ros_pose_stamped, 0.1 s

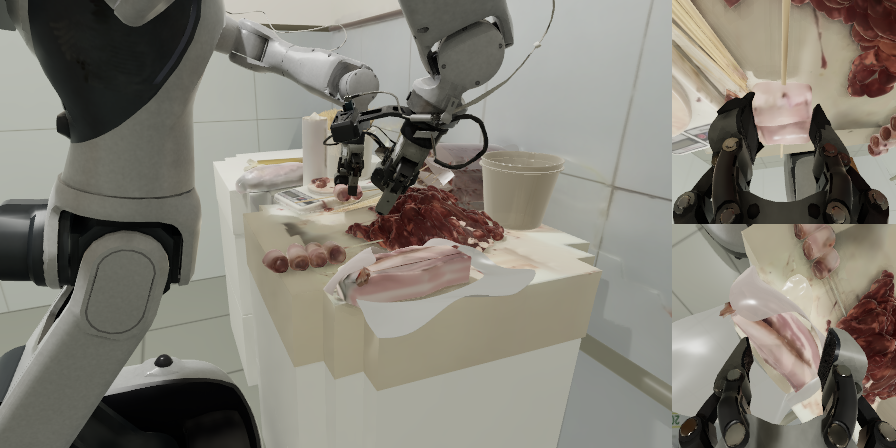R 321 -261 163, -26 39 -88, 49 84 22, 67. L 422 107 73, -11 -8 -99, -8 -99 9, 45. Camera 14 -831 355, 35 87 -34, 93 -37 0
right_pose: {position: {x: 0.3205, y: -0.2609, z: 0.1631}, orientation: {x: -0.229, y: -0.943, z: -0.161, w: 0.179}}
right_gripper: {position: 0.0670}
left_pose: {position: {x: 0.4223, y: 0.1068, z: 0.0728}, orientation: {x: 0.997, y: -0.041, z: -0.056, w: 0.045}}
left_gripper: {position: 0.0455}

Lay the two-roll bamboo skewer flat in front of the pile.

right_pose: {position: {x: 0.3203, y: -0.2610, z: 0.1628}, orientation: {x: -0.230, y: -0.943, z: -0.161, w: 0.179}}
right_gripper: {position: 0.0676}
left_pose: {position: {x: 0.3914, y: 0.0891, z: 0.0753}, orientation: {x: 0.996, y: -0.020, z: -0.060, w: 0.069}}
left_gripper: {position: 0.0298}
